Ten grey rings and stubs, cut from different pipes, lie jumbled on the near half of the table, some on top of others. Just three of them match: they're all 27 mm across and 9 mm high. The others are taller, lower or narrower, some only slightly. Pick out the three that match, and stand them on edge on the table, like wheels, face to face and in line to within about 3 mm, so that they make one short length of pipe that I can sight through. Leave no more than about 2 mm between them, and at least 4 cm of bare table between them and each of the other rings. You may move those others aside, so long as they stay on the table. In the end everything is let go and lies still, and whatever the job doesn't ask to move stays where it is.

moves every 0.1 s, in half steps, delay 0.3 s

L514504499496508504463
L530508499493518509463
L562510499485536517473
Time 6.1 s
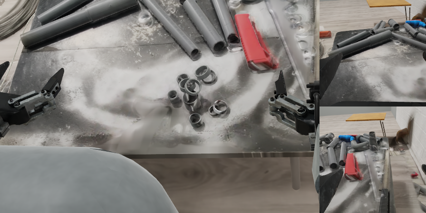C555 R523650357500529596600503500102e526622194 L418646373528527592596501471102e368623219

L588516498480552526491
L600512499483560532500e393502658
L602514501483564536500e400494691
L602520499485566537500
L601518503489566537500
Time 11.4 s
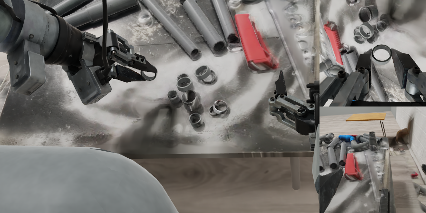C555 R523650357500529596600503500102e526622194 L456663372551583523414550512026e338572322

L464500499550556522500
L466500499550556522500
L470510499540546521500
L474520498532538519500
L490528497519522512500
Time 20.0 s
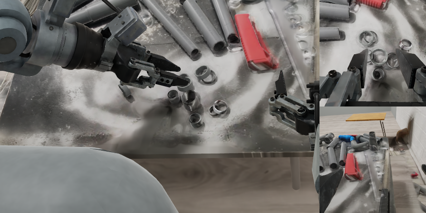C555 R523650357500529596600503500102e526622194 L472668371570571511537477410038e344597316

L496514500
L498504504502500500483
L500500502500500500483
L500500502500500500488
hold
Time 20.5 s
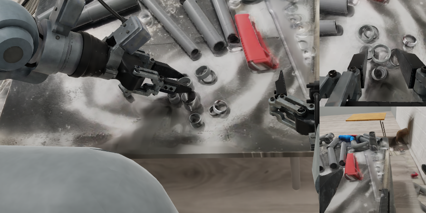C555 R523650357500529596600503500102e526622194 L473671370570571510536477410030e344596318

hold
hold
L502500500500500500506
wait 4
L500494500
L500490500
L500476500
L500466500e491466513
L496464502510508501500e487456515
L490470501520516504500
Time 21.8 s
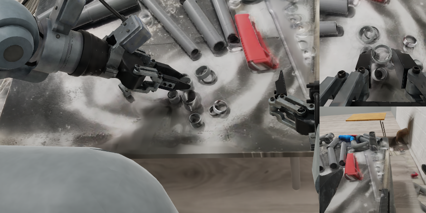C555 R523650357500529596600503500102e526622194 L473670370569571510537477410026e344594319

L482482498537530507500
L475488494553544508500
L471496492557550513500
L469498491559552515500
L473496492559554515500
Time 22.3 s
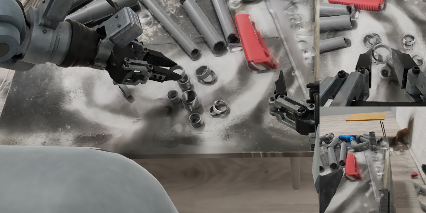C555 R523650357500529596600503500102e526622194 L469664372569571515517504402026e340586320

L469500493560552517500
L471498492560552519500
L469498493558552521500
L471496492558552521500
L469496495558552523500
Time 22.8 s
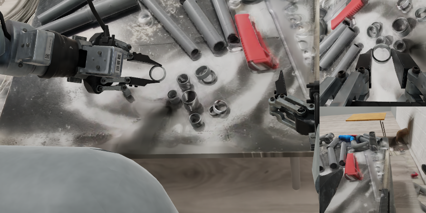C555 R523650357500529596600503500102e526622194 L461664372566571523467555424026e335578317

L471498492556552525500
L471498494556552525500e482490477
L471498492557552527500e482494475
L471500490555550527500
L473500490553552530500
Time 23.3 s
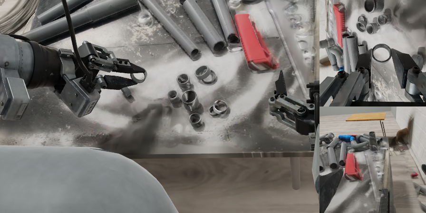C555 R523650357500529596600503500102e526622194 L454663372563571531428569488026e331572313

L469500493553552532500
L471502494553550532500
L471508492551550534500
L473520492545546532500
L475528494539540529500
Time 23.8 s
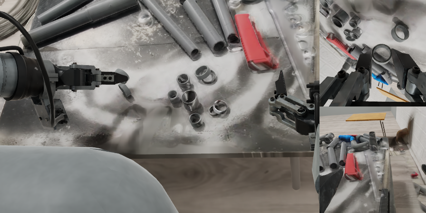C555 R523650357500529596600503500102e526622194 L446664372559571539423534554026e328570309

L483526493522524518500
L490520497509510507500e499510494
L496508500e499510494
L496506498
hold
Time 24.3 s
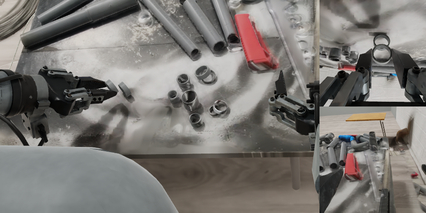C555 R523650357500529596600503500102e526622194 L441669371557571542440500580026e327569308

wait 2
L498510500
L500518502
L504524502
L506526501
L508522503
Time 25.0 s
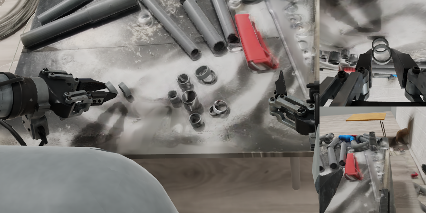C555 R523650357500529596600503500102e526622194 L441671371556571542440500580026e328570308

L508514505
L509506507
L508504505
L508502503
L506502501
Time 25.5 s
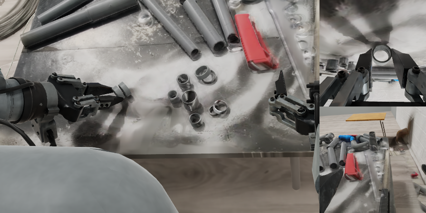C555 R523650357500529596600503500102e526622194 L442675372556571542440500580026e329572310

hold
hold
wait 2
L500500500500500500514
L500500500500500500513
L500500500500500500510
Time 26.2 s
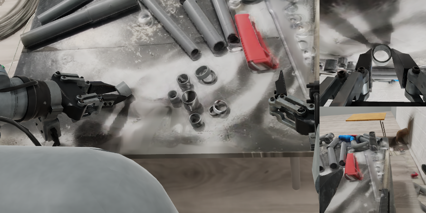C555 R523650357500529596600503500102e526622194 L443675373556571543440500580027e330573311

hold
hold
hold
hold
L496492496
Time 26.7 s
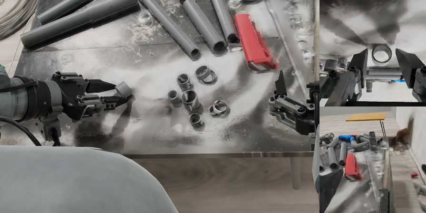C555 R523650357500529596600503500102e526622194 L443676373556571543440500580038e330572311

L491486493
L487470489
L487458489
L500452496493492493500
L512450501487486487500
L525460508472472476500
L533470511459460465500
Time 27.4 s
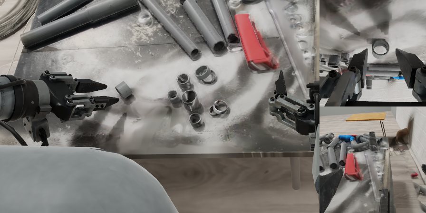C555 R523650357500529596600503500102e526622194 L441669370557571541437506577038e327570308

L539482515453454462500
L535494515447452462500
L535496515445454465500
L534498517445452467500e513532511
L536498517443452469500e515536511
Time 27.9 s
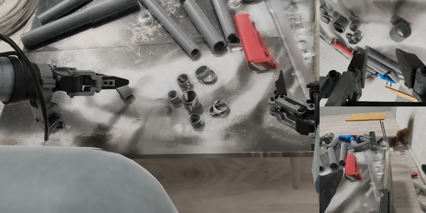C555 R523650357500529596600503500102e526622194 L449664371564569535424550541038e328572309

L537500513441454467500
L536498517441454469500
L532500517439454473500
L535498515438456475500
L535500515436456475500
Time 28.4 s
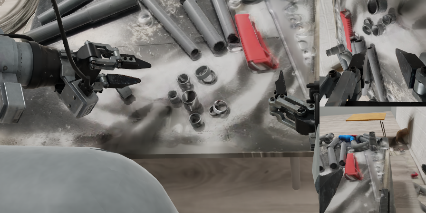C555 R523650357500529596600503500102e526622194 L459663373571566526441575472038e333579313

L534500517434458478500
L532502517432458480500
L534500519432456482500e529544510
L533500515430458484500e529548508
L535504513431458486500
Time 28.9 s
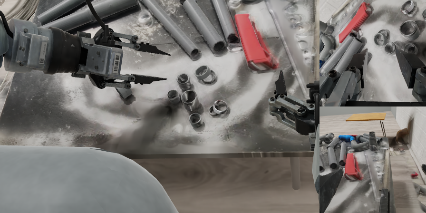C555 R523650357500529596600503500102e526622194 L469663376577562514483541411038e340587318

L534510517431458488500
L531524513437466489500
L525534514445472493500
L511530511468482499500
L503520510488490501500
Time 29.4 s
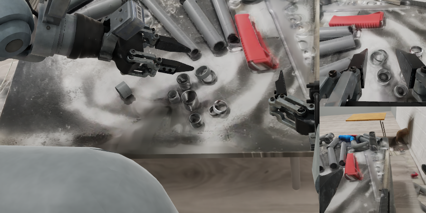C555 R523650357500529596600503500102e526622194 L478665377581558505516485402038e346596320

L499508506
hold
hold
hold
hold
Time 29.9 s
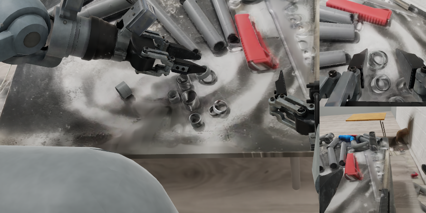C555 R523650357500529596600503500102e526622194 L480670378581558503525470408038e351601321

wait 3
L498508502
L498516500
L502522498
L504526496
L502522498
L500516498
L502506498500502498483
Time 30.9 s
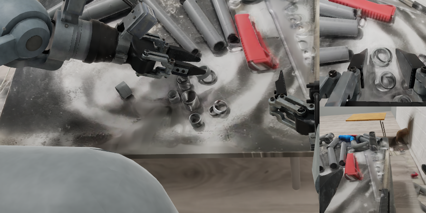C555 R523650357500529596600503500102e526622194 L480674379581558503525470408038e351601321

L504502496500502498483
L502502498500500500488
hold
L504502496
L502500496
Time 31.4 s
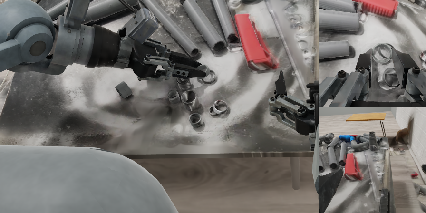C555 R523650357500529596600503500102e526622194 L479675379581558503525470408026e352602321

L502500496500502500506
hold
hold
hold
hold
L500496502
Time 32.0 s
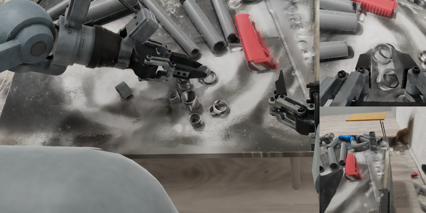C555 R523650357500529596600503500102e526622194 L480675378581558502524470408026e352602321

L500490502
L500476502
L500462502
L496450504508502499500
L494446504516506501500
L484454499538518503500
L474462496558530503500
L465480487567538506500
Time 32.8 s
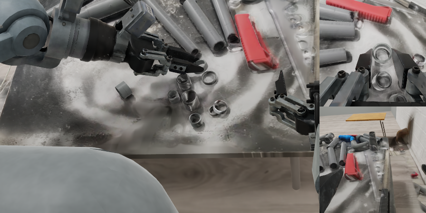C555 R523650357500529596600503500102e526622194 L478667378580559505521479404026e348598320

L465488487571540510500
L465492487573540512500
L465490487573540514500
L465492485572542516500
L465492485570542518500e469482469
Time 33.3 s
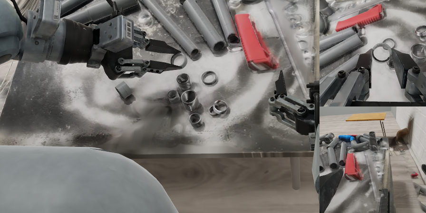C555 R523650357500529596600503500102e526622194 L469665377578560516486543411026e339590316

L465492487570540520500e471484468
L465492485568540522500
L466494481566542524500
L465494485566542526500
L465494487565542529500
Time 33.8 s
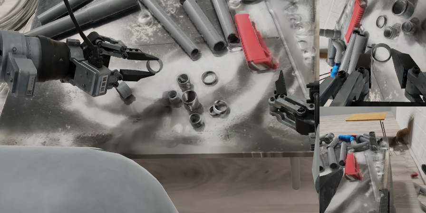C555 R523650357500529596600503500102e526622194 L460664375574562527450577460026e333585310

L465494485565542531500
L465492487563542533500
L463494487561542535500
L465498489561542535500e483486469
L463504487559542537500e483488469
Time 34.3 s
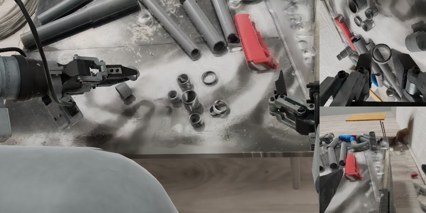C555 R523650357500529596600503500102e526622194 L450664373569563537427561532026e327578304

L467518485551538536500
L471526488545534532500
L481524490526520520500
L487518493511508509500
L494508501504502504500
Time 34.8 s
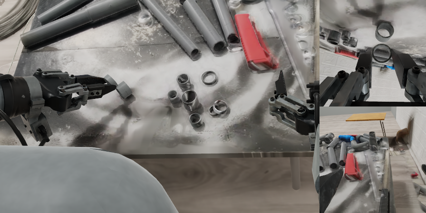C555 R523650357500529596600503500102e526622194 L441667371563563546437506577026e324575299

L496504502
hold
hold
hold
hold
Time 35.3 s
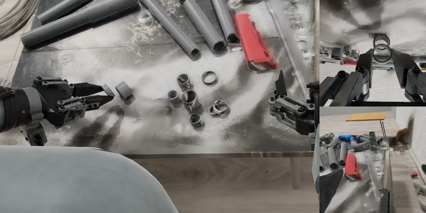C555 R523650357500529596600503500102e526622194 L439669370562564546440501580026e324575298

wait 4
L500510500
L500518500
L504526502
L504528502
L506520503
L506514505
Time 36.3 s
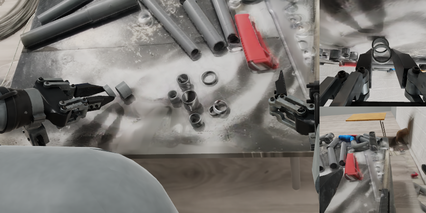C555 R523650357500529596600503500102e526622194 L440672370562563547439500580026e325576299

L508508505
L506506503
L504504502
hold
hold
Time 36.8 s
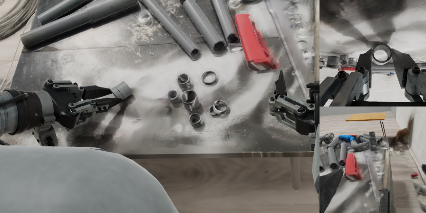C555 R523650357500529596600503500102e526622194 L442675372562563547440500580026e326579302

hold
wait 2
L500502500500500500514
L500502500500500500514
L500500500500500500510
hold
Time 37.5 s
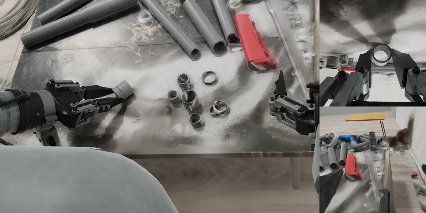C555 R523650357500529596600503500102e526622194 L442675372562563546440500580028e327579302

hold
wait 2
L496494496
L491490493
L479474484
L472460476
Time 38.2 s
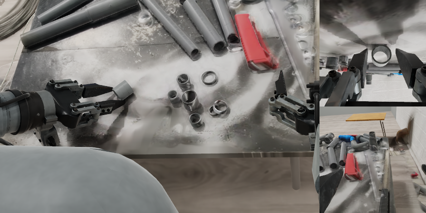C555 R523650357500529596600503500102e526622194 L442675372562564547439500580038e326578301

L468446475
L472440474
L481452484
L489468489
L496484494
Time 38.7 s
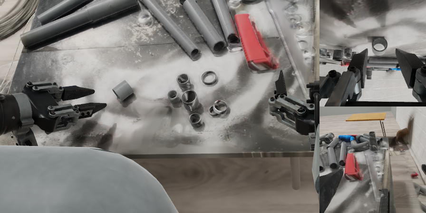C555 R523650357500529596600503500102e526622194 L434666366561564546439501579038e322572294

L500492500
L502494502
L500496502
L502496500
hold
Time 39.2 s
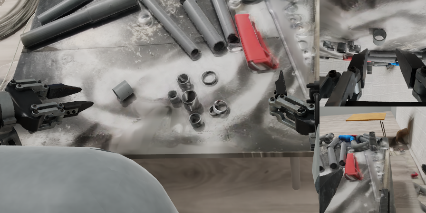C555 R523650357500529596600503500102e526622194 L433663365562564546440501580038e320567290

hold
hold
hold
hold
hold
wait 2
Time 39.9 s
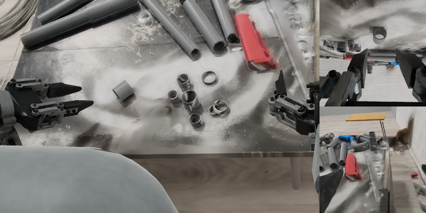C555 R523650357500529596600503500102e526622194 L433662365562563546440501580038e320567290

hold
hold
hold
hold
hold
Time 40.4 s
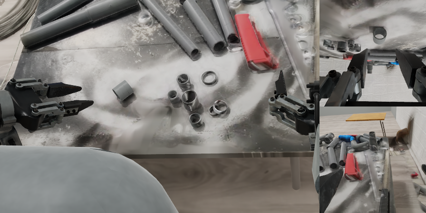C555 R523650357500529596600503500102e526622194 L433662365562563546440501580038e320567290

hold
hold
hold
hold
hold
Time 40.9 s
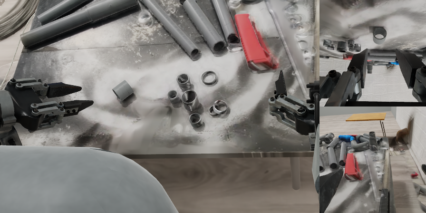C555 R523650357500529596600503500102e526622194 L433662365562563546440501580038e320567290

done
